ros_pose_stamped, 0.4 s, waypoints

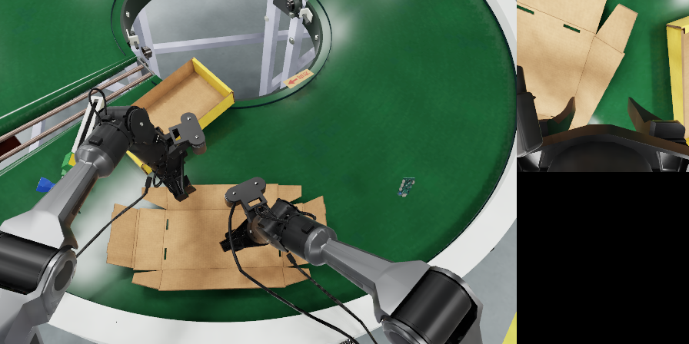R 304 -40 39, 31 14 -94, -44 90 -1, 82. L 403 105 97, 8 -34 -94, 93 37 -5, 63. Camera -2 2 850, 48 -6 -88, -2 -100 5
right_pose: {position: {x: 0.3044, y: -0.0403, z: 0.0390}, orientation: {x: -0.223, y: 0.959, z: 0.035, w: 0.171}}
right_gripper: {position: 0.0824}
left_pose: {position: {x: 0.4026, y: 0.1045, z: 0.0966}, orientation: {x: 0.549, y: 0.817, z: -0.120, w: 0.129}}
left_gripper: {position: 0.0634}

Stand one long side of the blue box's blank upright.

right_pose: {position: {x: 0.3101, y: -0.0374, z: 0.0478}, orientation: {x: -0.226, y: 0.954, z: 0.040, w: 0.193}}
right_gripper: {position: 0.0830}
left_pose: {position: {x: 0.3965, y: 0.0795, z: 0.0888}, orientation: {x: 0.657, y: 0.718, z: -0.151, w: 0.175}}
left_gripper: {position: 0.0639}
